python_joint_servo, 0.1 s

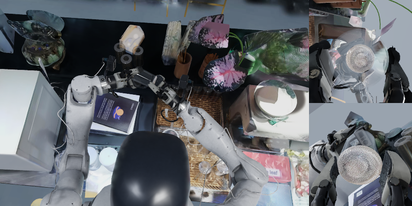R joints -30 -55 25 -88 7 -23 -9, 542 18 371, 50 79 37, 79 -23 -57, 61. L joints 45 -80 -88 -88 -4 36 -65, 564 75 374, 47 -87 -15, 6 -14 99, 69. Camera 14 -16 1276, 43 2 -90, 8 -100 2
right.servo_j([-0.530, -0.956, 0.431, -1.528, 0.119, -0.406, -0.152])
right.gripper.move(0.061)
left.servo_j([0.786, -1.395, -1.533, -1.536, -0.063, 0.630, -1.135])
left.gripper.move(0.069)

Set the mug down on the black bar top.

right.servo_j([-0.530, -0.956, 0.431, -1.529, 0.119, -0.407, -0.153])
right.gripper.move(0.078)
left.servo_j([0.786, -1.395, -1.532, -1.537, -0.063, 0.631, -1.135])
left.gripper.move(0.029)
